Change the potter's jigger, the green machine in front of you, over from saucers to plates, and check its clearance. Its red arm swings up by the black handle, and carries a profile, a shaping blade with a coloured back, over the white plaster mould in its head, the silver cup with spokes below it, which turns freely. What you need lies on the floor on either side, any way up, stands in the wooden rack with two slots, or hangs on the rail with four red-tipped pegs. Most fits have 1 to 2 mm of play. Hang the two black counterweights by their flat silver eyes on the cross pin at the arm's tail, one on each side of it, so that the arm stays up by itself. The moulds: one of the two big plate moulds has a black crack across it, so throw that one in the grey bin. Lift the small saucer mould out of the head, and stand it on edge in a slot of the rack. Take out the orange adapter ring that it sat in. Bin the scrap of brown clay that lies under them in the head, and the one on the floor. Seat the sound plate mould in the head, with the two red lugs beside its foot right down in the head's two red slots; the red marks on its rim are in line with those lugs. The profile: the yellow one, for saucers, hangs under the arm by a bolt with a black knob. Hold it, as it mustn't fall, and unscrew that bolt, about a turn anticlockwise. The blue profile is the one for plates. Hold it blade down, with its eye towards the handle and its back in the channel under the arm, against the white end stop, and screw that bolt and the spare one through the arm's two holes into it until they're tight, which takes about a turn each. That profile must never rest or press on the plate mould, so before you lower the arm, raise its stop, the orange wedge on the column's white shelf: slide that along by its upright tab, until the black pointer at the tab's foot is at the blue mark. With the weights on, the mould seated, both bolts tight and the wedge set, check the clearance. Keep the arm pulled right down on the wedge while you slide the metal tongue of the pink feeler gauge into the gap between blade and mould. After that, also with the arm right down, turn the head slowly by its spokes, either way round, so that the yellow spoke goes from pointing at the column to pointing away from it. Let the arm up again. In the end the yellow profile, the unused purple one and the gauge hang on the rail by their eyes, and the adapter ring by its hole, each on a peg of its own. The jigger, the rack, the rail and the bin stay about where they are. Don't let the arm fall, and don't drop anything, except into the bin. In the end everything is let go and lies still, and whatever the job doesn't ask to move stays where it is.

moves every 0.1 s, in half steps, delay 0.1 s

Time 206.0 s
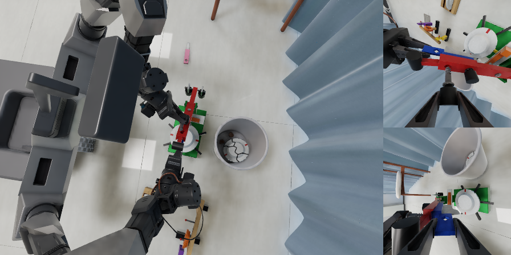C581 R488673255518567572484574435028 L493662281567560456491566575026

L496518486
L498516488
L497516490
L496518486
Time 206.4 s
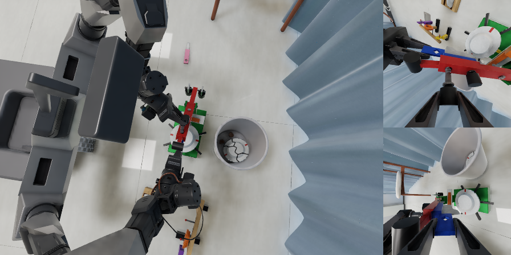C581 R488673255518567572484574435028 L493664280568559456491566575026

L496518486
L498516488
L497510494
L498506498
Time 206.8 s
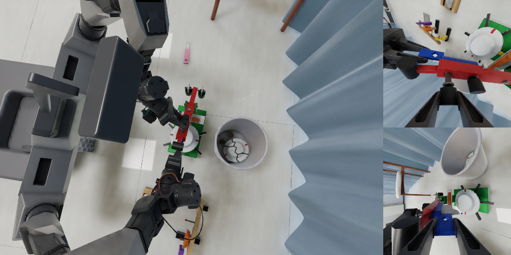C581 R488673255518567572484574435028 L493666277567560456491566575026

L498504498
L498504498
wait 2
L498502500500500500514
L498502500500500500514
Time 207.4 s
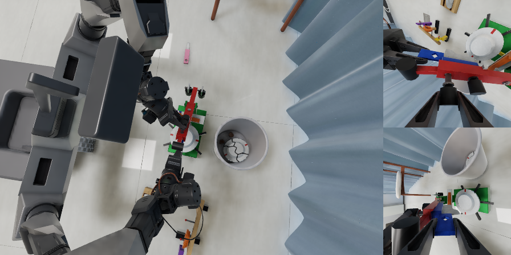C581 R488673255518567572484574435028 L493666277567560456491566575027

L498502500502500502511
hold
hold
hold
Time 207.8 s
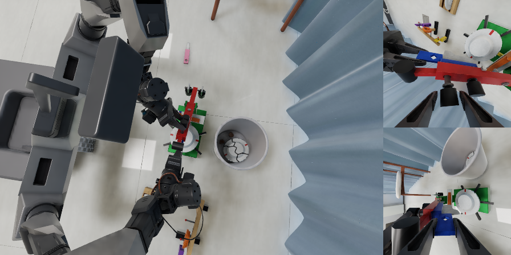C581 R488673255518567572484574435028 L492667277566560456491565576039

hold
L484482513498498500506
L467466525498498500506
L468462527492500515500
L478466526488498528500
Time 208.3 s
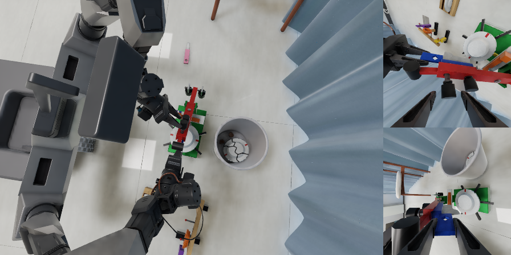C581 R488673255518567572484574435028 L488664280565562456490565575044

L494464527486494530500
L502466526484492531500
L504472526487492532500
L504476524489492532500
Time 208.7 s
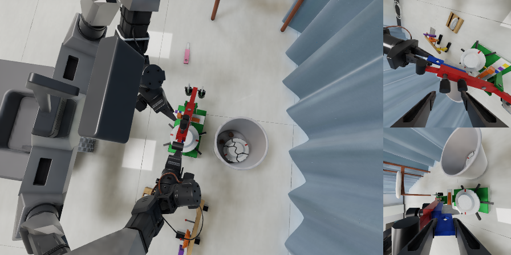C581 R488673255518567572484574435028 L484660285550572452472566570044

L505478521489492532500
L507480519489490534500
L510484515489488534500
L512486510489488532500
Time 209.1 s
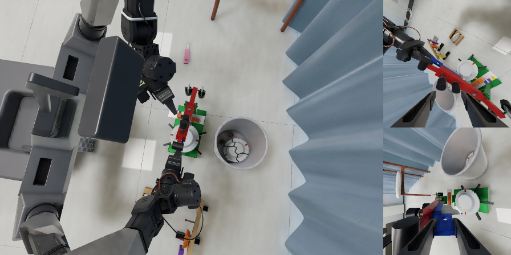C581 R488673255518567572484574435028 L483657288533579448452561563044

L511492508491488532500
L511498504491490534500
L514502500491488534500
L518504497493486533500
